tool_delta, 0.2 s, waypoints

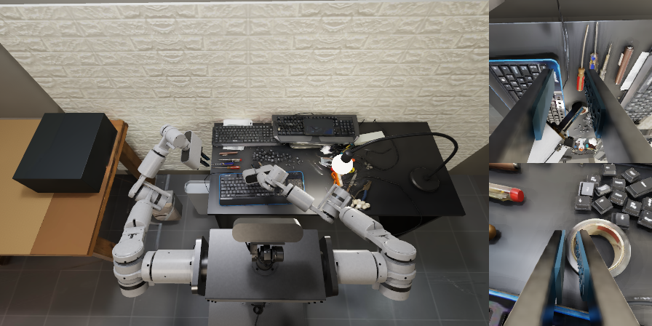R 31 1260 687, -17 70 70, 97 0 24, 8. L -210 1145 653, 38 92 6, 2 -8 100, 26. Camera 1283, -2 87 49, 100 2 0

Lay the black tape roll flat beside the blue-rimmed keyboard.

R500500500500500500510 L500500500500500500499
